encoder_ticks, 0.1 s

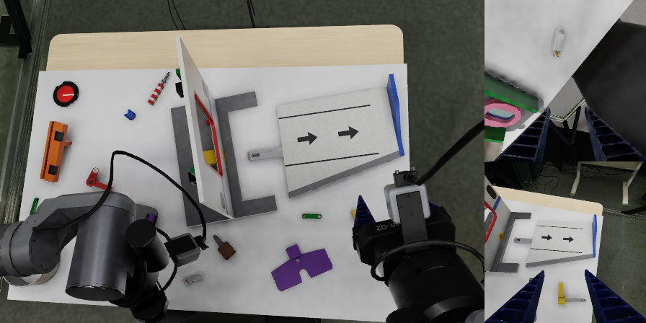R joints 48 -75 6 -138 16 20 -19, 244 -320 200, 72 19 -67, 26 -97 0, 57. L joints -34 24 -71 -111 48 99 57, 70 58 81, -31 4 -95, -77 -59 22, 49. Camera 155 -203 856, 21 13 -97, 3 -99 -13
2592,1194,2112,481,2231,2281,1827,57,1660,2325,1241,784,2591,3179,2701,49

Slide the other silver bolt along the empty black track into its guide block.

2592,1194,2112,481,2231,2281,1827,58,1542,2185,1158,880,2553,3214,2687,48
